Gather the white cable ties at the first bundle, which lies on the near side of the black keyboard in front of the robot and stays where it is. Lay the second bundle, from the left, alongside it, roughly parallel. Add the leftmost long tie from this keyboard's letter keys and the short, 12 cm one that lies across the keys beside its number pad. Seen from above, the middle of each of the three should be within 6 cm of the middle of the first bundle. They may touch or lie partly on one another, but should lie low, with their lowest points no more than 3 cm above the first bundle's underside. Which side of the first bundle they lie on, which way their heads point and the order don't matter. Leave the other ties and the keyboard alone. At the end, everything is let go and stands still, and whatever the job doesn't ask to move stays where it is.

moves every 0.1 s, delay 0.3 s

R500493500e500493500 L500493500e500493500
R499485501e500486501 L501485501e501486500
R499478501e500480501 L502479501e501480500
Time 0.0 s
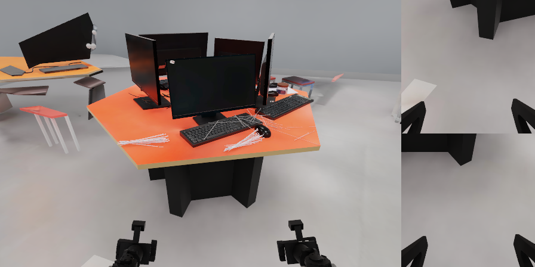C530 R585688365507562578599487501089e578656214 L439686364491562578599514501089e451656213 E500531

R500475501e500478501 L501477501e500478500
R500475501e500477501 L501476501e500477500
R500475501e500477501 L501476501e500477500
R500474501e500477501 L502476501e501477500
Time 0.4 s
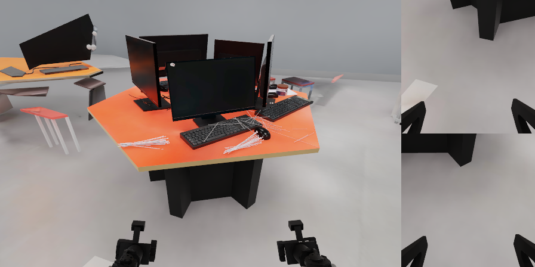C531 R588691368507562578599487501089e581659217 L442689367490562578599514501089e453659216 E500531

R499475501e500477501 L502476501e501477500
R499475501e500477501 L501477501e500477500
R500475501e500477501 L501477500e500477500
R500475501e500477501 L501477500e501477500
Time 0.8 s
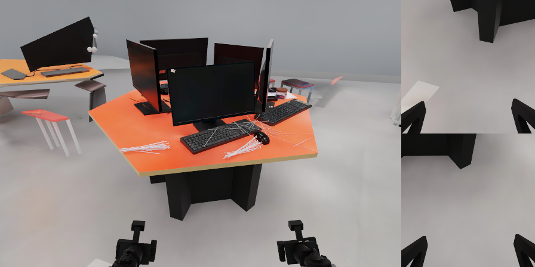C530 R584685366507562578599487501089e578654215 L438684366490562578599514501089e450654215 E500531

R500475501e500477501 L501476500e501477500
R500475501e500477500 L501476501e500477500
R500475500e500477500 L501476501e500477500
R500476500e500477500 L501476501e501477500
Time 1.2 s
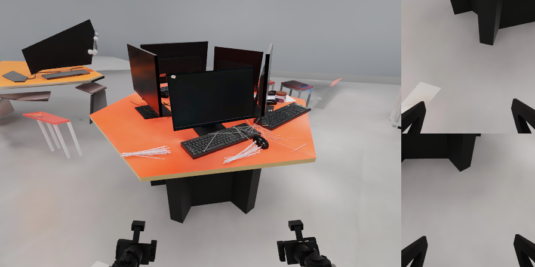C530 R585690365506562578599487502089e580658214 L439688364490562578599514502089e452658213 E500531

R500476500e500476500 L501477500e501477500
R500476501e500477500 L501477500e500477500
R500476500e500477500 L501476501e500477500
R500476500e500477500 L501476501e500477500
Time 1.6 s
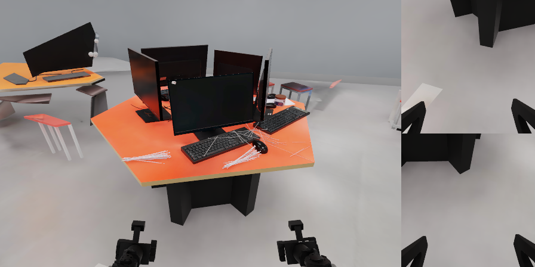C530 R585690365506562578599487502089e579658214 L438688364490562578599514502089e451658213 E500531

R500477500e500477500 L501476501e501477500
R500476500e500477500 L501477500e501477500
R500476500e500477500 L501477500e500477500
R500476500e500477500 L501477500e500477500
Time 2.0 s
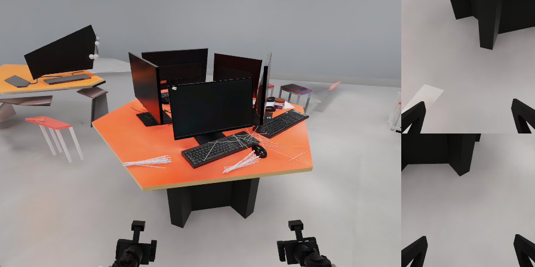C530 R584687366506562578599487503089e580655215 L438685363489562578599514503089e452655212 E500531

R500476501e500476500 L501476501e501476500
R500476501e500476501 L501476501e501476500
R500476500e500477500 L502476501e500477500
R500476500e500477500 L501476500e500477500
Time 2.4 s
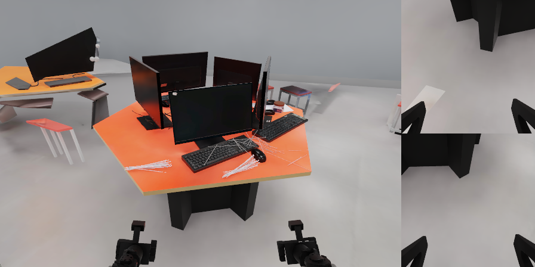C530 R588686370507562578599487501089e580655220 L441685370491562578599514501089e453655219 E500531

R500477500e500477500 L501477500e501477500
R501477500e500477500 L501477500e501477500
R500477500e500477500 L501477501e500477500
R500477500e500477500 L501476501e500477501
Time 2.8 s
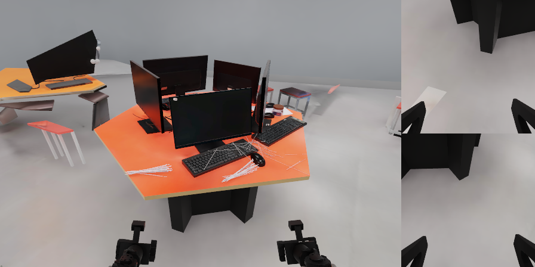C530 R586689366507562578599487502089e580657215 L440687364490562578599514502089e452657213 E500531

R500477500e500477500 L501476501e500477500
R500477500e500477500 L501477500e501477500
R500476500e500477500 L501477500e501477500
R500476500e500477500 L501477500e500477500
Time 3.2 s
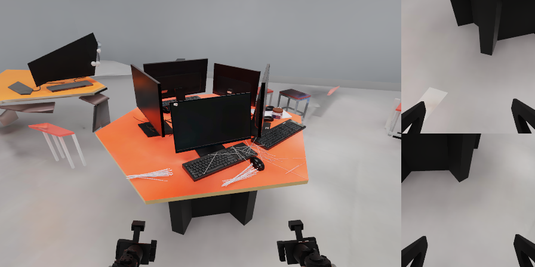C531 R587691364506562578599487502089e581659213 L440689362490562578599514502089e454659211 E500531

R500476500e500477500 L501476501e500477500
R500476501e500477500 L501476501e501477500
R500477500e500477500 L501477501e501477500
R500477500e500477500 L501477500e500477500
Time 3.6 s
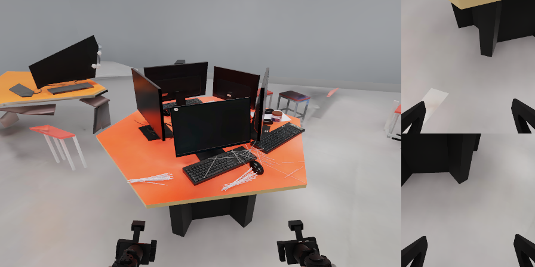C529 R590685365507562578599487501089e583653214 L444683365491562578599514501089e456653214 E500531

R501477500e500477500 L501477500e500477500
R500476500e500477500 L501476500e500477500
R500477500e500477500 L501476501e501477500
R500477500e500477500 L501476501e501477501
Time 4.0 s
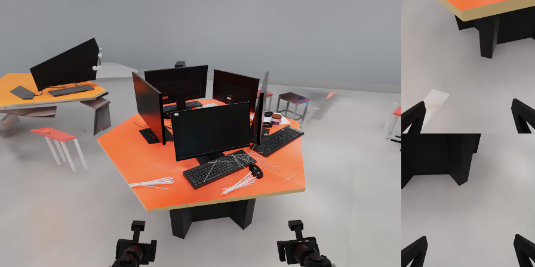C530 R584688365507562578599487501089e577656215 L438686365491562578599514501089e450656214 E500531

R500477500e500477500 L502476501e501477500
R500477500e500477500 L501477500e500477500
R500477500e500477500 L501477500e500477500
R500477500e500477500 L501476501e500477500
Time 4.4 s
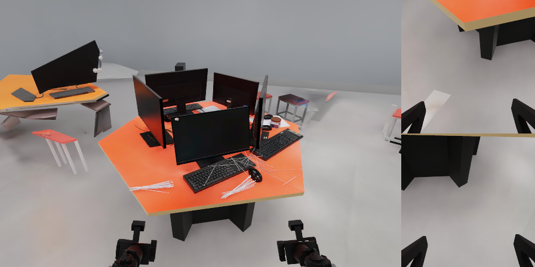C530 R586689366507562578599487502089e580657215 L440687365490562578599514502089e452657214 E500531

R500477500e500476500 L501476501e501477500
R500477500e500476500 L501476501e501476500
R500477500e500477500 L502477500e501477500
R500477500e500477500 L501476500e500477500
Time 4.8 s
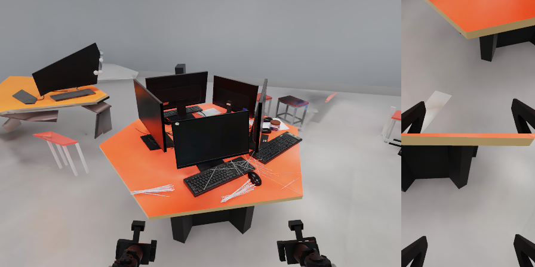C530 R585684367507562578599487501089e577653217 L439683368491562578599514500089e450653217 E500531

R500477500e500477500 L501477500e500477500
R500477500e500477500 L501476501e500477500
R500477500e500477500 L501477501e501477500
R500477501e500477501 L501477501e501477500
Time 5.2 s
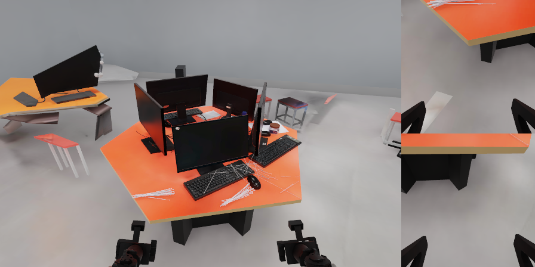C529 R587685370507562578599487501089e580653219 L441683369491562578599514501089e452653218 E500531

R500477500e500477500 L501477500e500477500
R500477500e500477500 L501476500e500477500
R500484500e500484500 L501483500e500484500
R501491500e500491500 L501490501e501491500
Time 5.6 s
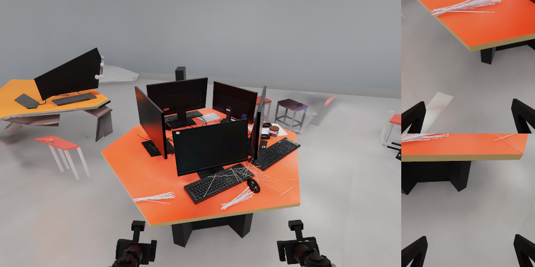C530 R587693360507562578599487501089e580661209 L441691359490562578599514501089e453661208 E500531

R500497500e500496500 L501496501e501496500
Re500498500 L501498501e500498500
Re500498500 L501498500e500498500
L501498500
